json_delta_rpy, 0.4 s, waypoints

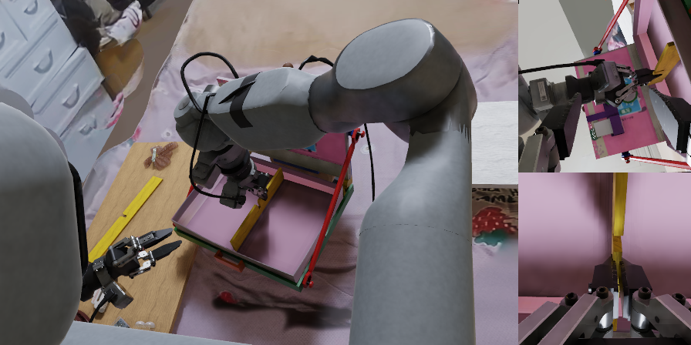R 514 53 159, 24 -9 -97, 34 94 0, 6. L 342 183 255, 59 -81 -3, 16 15 -98, 57. Camera 1 -193 860, 61 29 -74, 19 -96 -22

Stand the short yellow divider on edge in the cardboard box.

{"right": {"position": {"x": 0.2, "y": 0.7, "z": -11.3}, "rotation": {"roll": 0.2, "pitch": 0.0, "yaw": -0.1}, "grip": 0.00}}
